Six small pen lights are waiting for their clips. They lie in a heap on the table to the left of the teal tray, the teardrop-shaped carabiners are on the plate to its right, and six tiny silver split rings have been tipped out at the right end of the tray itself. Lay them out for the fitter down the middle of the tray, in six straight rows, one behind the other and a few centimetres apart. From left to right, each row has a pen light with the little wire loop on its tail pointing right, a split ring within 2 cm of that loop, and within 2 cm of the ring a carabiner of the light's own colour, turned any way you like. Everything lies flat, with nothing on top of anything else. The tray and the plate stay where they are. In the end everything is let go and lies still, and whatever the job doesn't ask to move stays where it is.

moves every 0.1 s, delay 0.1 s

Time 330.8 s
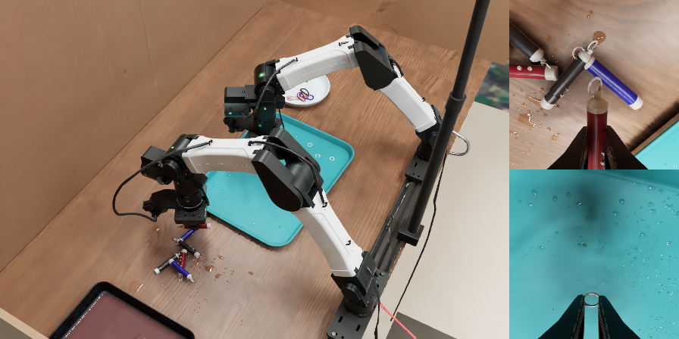C548 R504769499500600499540501592012 L464765439503600499507501600012

R504522502501505497500 L491468504504528508500
R507516502501504497500 L492468504503528508500
R504509502501503498500 L491469504503528508500
R501503502 L491469504503528508500
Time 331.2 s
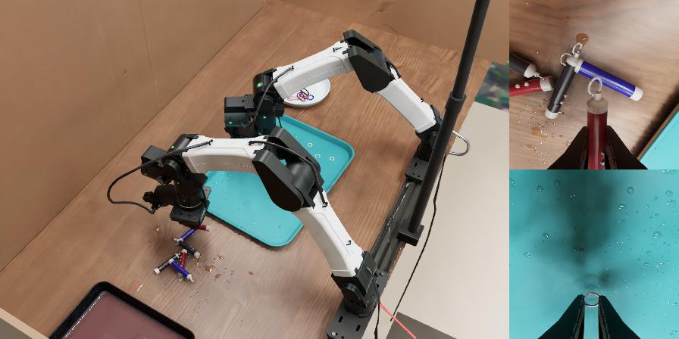C548 R506774499502600499542500591012 L464764439502600499532500595012

R499501502 L491469504503528508500
R499501502501502500514 L490469504503528508500
R499500501501502500512 L491469504503528508500
R493486501501502503506 L492469507504526508500
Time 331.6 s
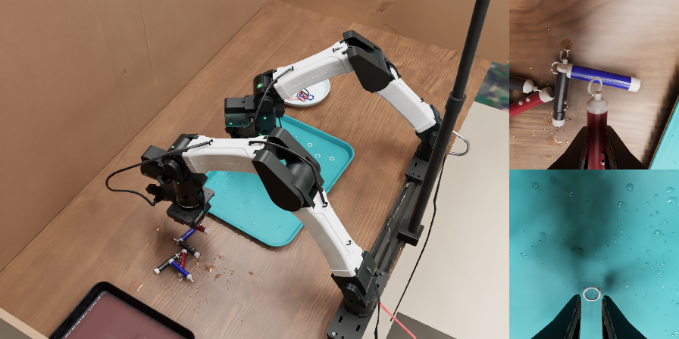C548 R506774499502600499543500590023 L463764439502600499554500584012

R488472501501501506500 L494470508504524508500
R483463501501501509500 L494470510504521508500
R484451501501500509500 L499470516504522508500
R488441501501500508500 L503470522504524507500
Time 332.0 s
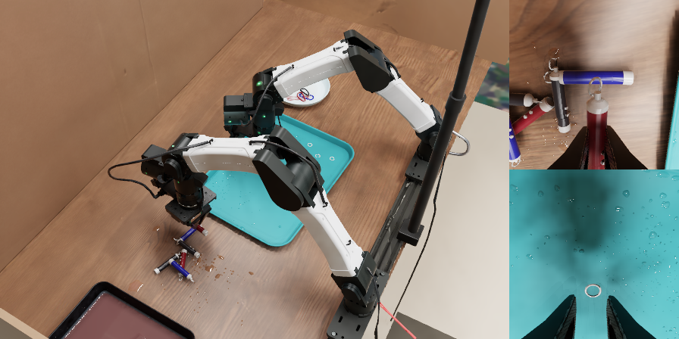C548 R505771499502600499544500590023 L464764440502600499570500571012

R492438509501500508510 L509470530504526507500
R494437517501500510510 L513470536504527507500
R500447528501499510506 L514472537504524507500
R504457540501499509500 L514474535504522506500
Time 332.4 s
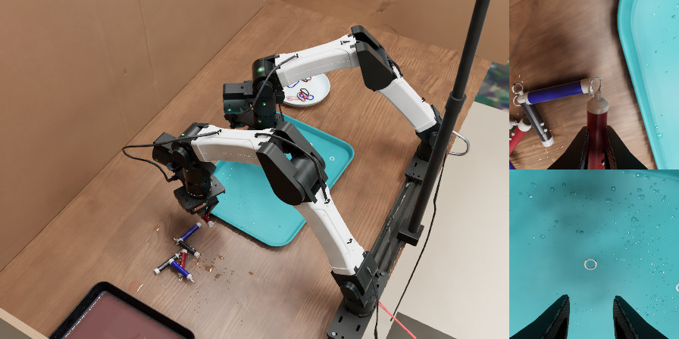C548 R506760501501600499544500590033 L470764450502600499586499551012

R509467544501499507500 L511476530504518505500
R515477544501498505500 L509478529504517505500
R517482542501497504500 L509480529504517504500
R516482543502496504500 L510482531504517503500
